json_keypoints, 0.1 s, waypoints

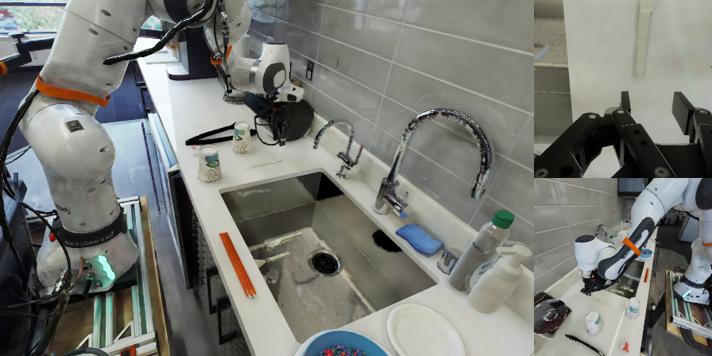R 586 328 267, 12 1 -99, -9 100 0, 44. Camera 138 -600 809, 33 75 -57, 93 -37 5
{"arm": {"points": [571.3, 326.7, 385.8, 589.2, 296.4, 266.7, 583.1, 360.2, 266.8]}}

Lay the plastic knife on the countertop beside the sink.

{"arm": {"points": [563.1, 323.7, 439.9, 577.0, 292.4, 320.4, 571.4, 356.5, 320.3]}}
